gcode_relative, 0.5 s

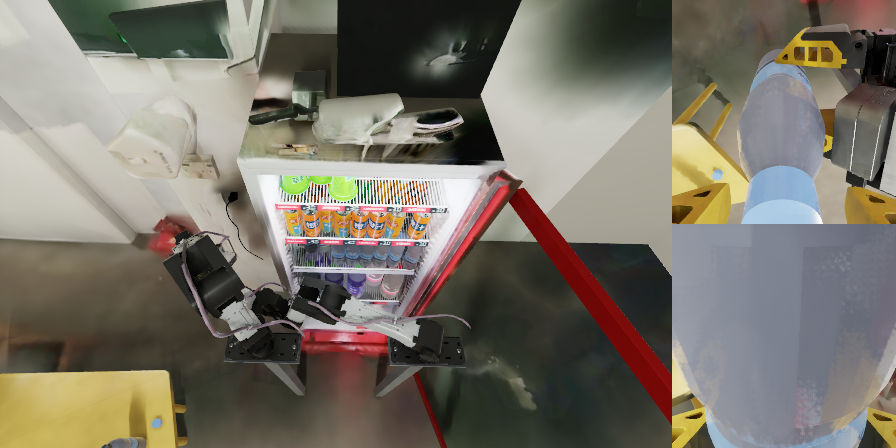R 172 386 335, 17 96 -22, 99 -17 0, 54. L 174 388 472, -2 -1 -100, -22 -98 2, 49. Camera -196 24 1419, 55 1 -84, 2 -100 0

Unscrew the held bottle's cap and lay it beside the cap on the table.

T1 G91 G1 X0.0 Y0.0 Z0.0 A0.0 B0.0 C0.0 S13.2
T2 G91 G1 X0.3 Y0.5 Z-0.3 A0.3 B-0.1 C0.0 S7.0
